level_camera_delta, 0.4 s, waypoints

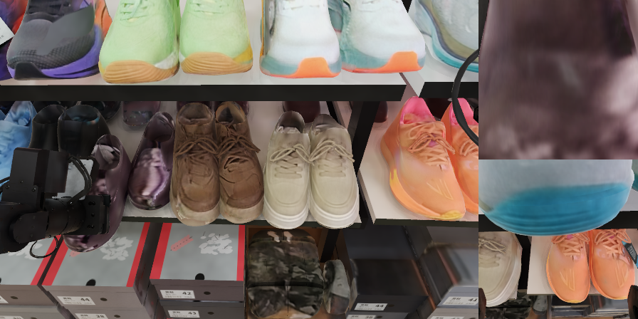R 345 245 339, 2 56 83, 100 1 -3, 98. L -292 504 403, 1 74 67, 100 1 -3, 63. Camera 546, -1 68 73, 100 2 0

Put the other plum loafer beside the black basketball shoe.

R500500500 L510472620522501496460
